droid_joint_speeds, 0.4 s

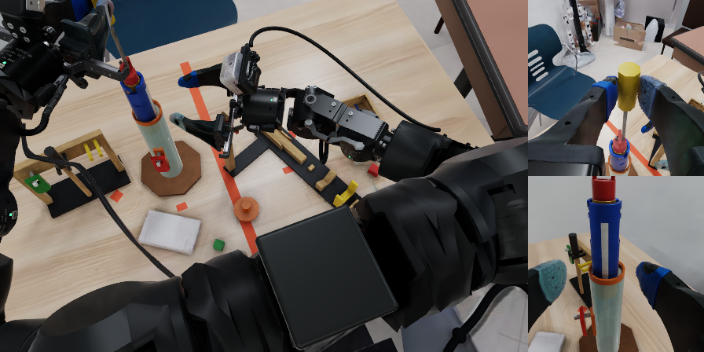R joints 26 27 -48 80 30 25 10, 351 44 249, 49 87 0, 87 -49 1, 57. L joints -35 -50 14 112 -72 -9 43, 373 95 431, 71 -68 -16, -69 -72 0, 16. Camera -46 67 798, 39 -16 -91, -37 -93 0

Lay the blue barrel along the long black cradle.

[0.16, -0.19, -0.07, -0.26, 0.00, 0.09, 0.02, 0.40, 0.00, 0.00, -0.01, 0.00, 0.00, 0.00, 0.00, 1.00]
